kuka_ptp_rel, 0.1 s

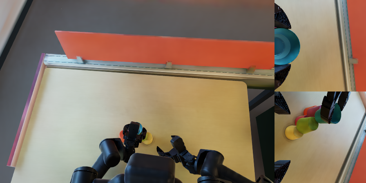R joints 12 -69 29 -149 -61 38 -30, 281 -107 250, 54 45 -71, 64 -77 0, 95. L joints 9 19 -27 -139 55 62 60, 355 60 241, 70 -11 -71, -17 -99 -1, 76. Camera 16 43 1495, 41 2 -91, 7 -100 1

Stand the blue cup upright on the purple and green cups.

R: GRIP(94.5)
L: PTP_REL {A1 0.02, A2 0.08, A3 -0.16, A4 0.16, A5 -0.28, A6 -0.29, A7 -0.17}
L: GRIP(65.0)
